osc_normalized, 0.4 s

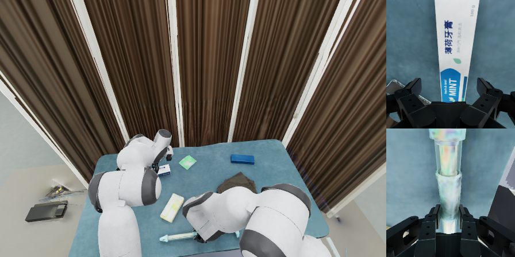R 256 26 36, -4 42 -91, -100 -9 0, 26. L 636 288 90, 1 36 -93, -96 -26 -11, 85. Camera -77 33 1138, 71 -1 -71, -3 -100 -1

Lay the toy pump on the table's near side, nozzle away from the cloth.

[0.004, 0.001, -0.004, 0.004, 0.000, -0.002, -0.30, 0.002, 0.001, -0.002, 0.000, 0.000, 0.000, -1.00]
